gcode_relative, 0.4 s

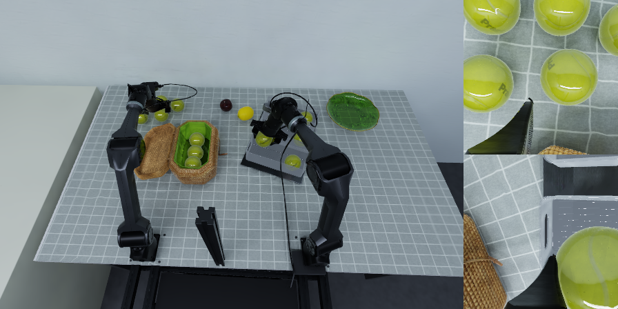R 392 -124 138, 12 17 -98, -33 -92 -20, 62. L 563 347 96, 39 2 -92, 9 -100 2, 91. Camera -166 -21 934, 52 2 -86, 3 -100 -1

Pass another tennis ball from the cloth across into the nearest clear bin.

T1 G91 G1 X0.8 Y0.2 Z0.6 A0.3 B-0.2 C0.0 S30.5
T2 G91 G1 X-0.4 Y1.0 Z0.1 A0.1 B0.0 C-0.1 S92.4
